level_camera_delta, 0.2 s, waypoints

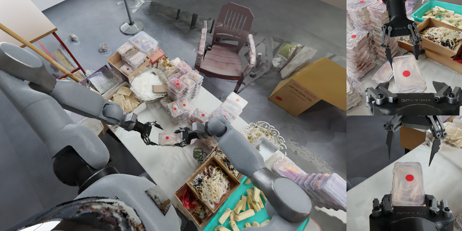R 3 890 258, -70 71 2, 1 -1 100, 64. L -68 861 261, 73 67 -17, -22 -1 -98, 92. Camera 1067, 0 91 42, 100 0 0

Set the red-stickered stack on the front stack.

R500499500500501501487 L507508499500500500501
